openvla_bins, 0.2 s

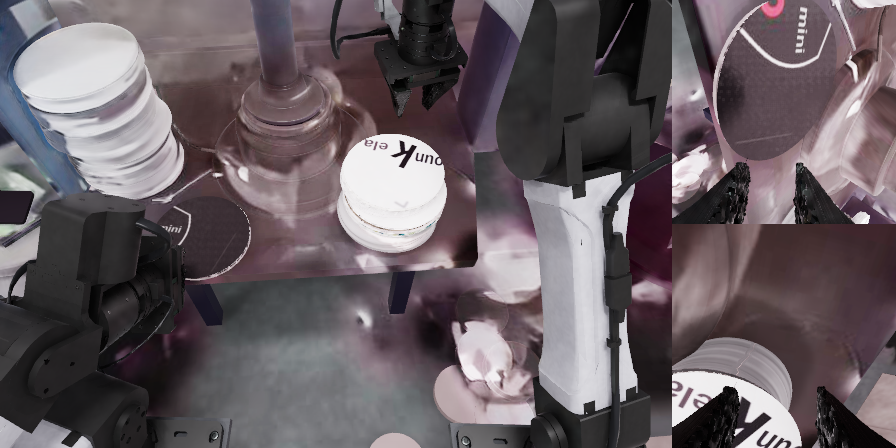R 107 -167 641, 2 52 85, 96 -25 13, 40. L -193 46 548, 6 -18 98, 3 -98 -18, 24. Camera 552, -1 -58 -81

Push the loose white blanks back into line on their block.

128 130 131 127 134 136 109 128 121 122 134 129 128 66
